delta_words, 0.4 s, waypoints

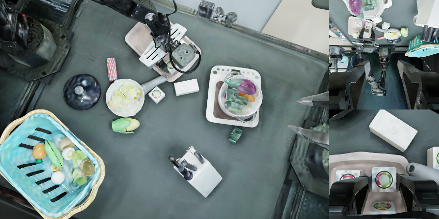R 10 733 271, 27 92 -27, -71 0 -71, 36. L 248 470 73, -76 57 31, -37 1 -93, 46. Camera 757, -1 98 18, 100 1 0

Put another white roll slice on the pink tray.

R down 1 away 1 tipaway 0 open 10 L left 5 down 14 away 1 tipnear 2 tipright 2 open 1
